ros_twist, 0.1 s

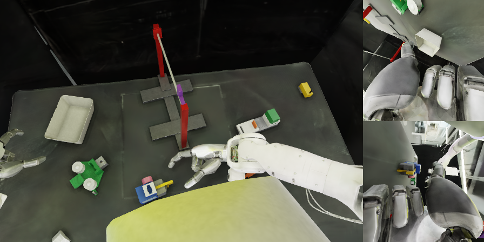R 312 4 78, -58 78 -22, -69 -33 65, 95, tips -64 -42 199, -65 -155 197, -27 -77 97, -7 -79 92, 11 -86 81. L 458 440 121, 35 -40 -84, 78 62 3, 97, tips -63 41 195, -66 155 195, -27 78 98, -5 79 94, 13 86 84. Camera 171 32 800, 41 -7 -91, -17 -99 0

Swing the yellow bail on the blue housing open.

right_twist: {linear: {x: 0.000, y: 0.000, z: 0.000}, angular: {x: 0.00, y: 0.00, z: 0.00}}
right_gripper: {position: 0.095}
right_thumb: {thumb_x: 0.000, thumb_y: 0.000, thumb_z: 0.000}
right_index: {index_x: 0.000, index_y: 0.000, index_z: 0.000}
right_middle: {middle_x: 0.000, middle_y: 0.000, middle_z: 0.000}
right_ring: {ring_x: 0.000, ring_y: 0.000, ring_z: 0.000}
right_little: {little_x: 0.000, little_y: 0.000, little_z: 0.000}
left_twist: {linear: {x: -0.278, y: -0.509, z: -0.215}, angular: {x: -0.21, y: -0.06, z: -0.86}}
left_gripper: {position: 0.097}
left_thumb: {thumb_x: 0.000, thumb_y: 0.000, thumb_z: 0.000}
left_index: {index_x: 0.000, index_y: 0.000, index_z: 0.000}
left_middle: {middle_x: 0.000, middle_y: 0.000, middle_z: 0.000}
left_ring: {ring_x: 0.000, ring_y: 0.000, ring_z: 0.000}
left_little: {little_x: 0.000, little_y: 0.000, little_z: 0.000}
